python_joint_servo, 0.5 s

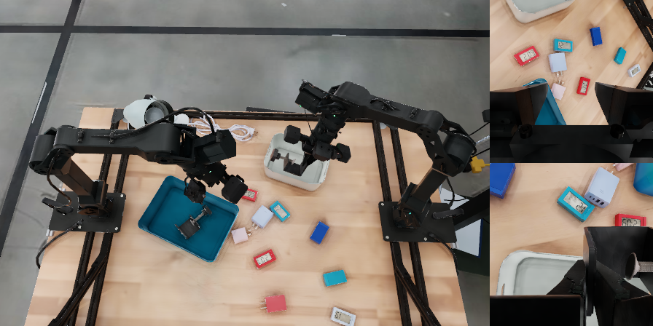R joints -33 98 80 -68 -29 -114, 112 -145 170, -37 32 -88, 21 94 25, 4. L joints 3 92 88 -53 4 134, 5 48 250, -5 -53 -85, -67 -62 42, 59. Camera -302 10 1039, 42 2 -91, 3 -100 0
right.servo_j([-0.567, 1.715, 1.394, -1.193, -0.499, -1.982])
right.gripper.move(0.004)
left.servo_j([0.060, 1.611, 1.535, -0.930, 0.074, 2.333])
left.gripper.move(0.059)

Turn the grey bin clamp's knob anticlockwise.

right.servo_j([-0.528, 1.604, 1.080, -0.808, -0.932, -2.223])
right.gripper.move(0.000)
left.servo_j([0.129, 1.697, 1.558, -0.640, 0.083, 3.047])
left.gripper.move(0.070)
